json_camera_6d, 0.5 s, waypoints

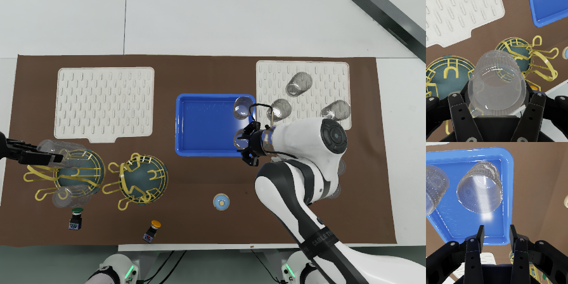R 96 10 700, -38 5 92, -8 99 -9, 40. L -439 35 555, 33 19 93, 89 28 -37, 68. Camera 856, 2 -12 -99
{"right": {"position": [0.096, 0.010, 0.700], "rotation": [0.922, 0.105, 0.373, -0.077, 0.993, -0.089], "gripper": 0.040}, "left": {"position": [-0.439, 0.035, 0.555], "rotation": [0.327, -0.942, 0.076, 0.887, 0.279, -0.368], "gripper": 0.068}}

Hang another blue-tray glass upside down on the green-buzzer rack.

{"right": {"position": [0.115, 0.016, 0.722], "rotation": [0.974, 0.083, 0.213, -0.068, 0.995, -0.073], "gripper": 0.040}, "left": {"position": [-0.479, 0.024, 0.550], "rotation": [0.385, -0.919, 0.088, 0.916, 0.369, -0.158], "gripper": 0.028}}
